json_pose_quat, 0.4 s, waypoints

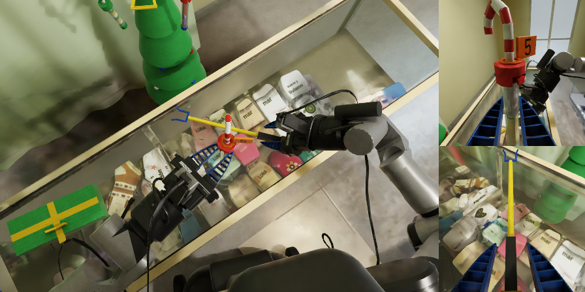R 405 -171 31, 36 65 -67, 87 -49 0, 45. L 337 -20 265, 50 -87 -1, -87 -50 -1, 22. Camera 186 31 910, 25 -6 -97, -25 -97 0
{"right": {"position": [0.405, -0.171, 0.031], "rotation": [0.207, -0.789, -0.462, -0.350], "gripper": 0.045}, "left": {"position": [0.337, -0.020, 0.265], "rotation": [0.350, 0.615, -0.358, 0.610], "gripper": 0.022}}

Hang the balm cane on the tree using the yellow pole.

{"right": {"position": [0.409, -0.167, 0.012]}, "left": {"rotation": [0.350, 0.614, -0.358, 0.610], "gripper": 0.000}}
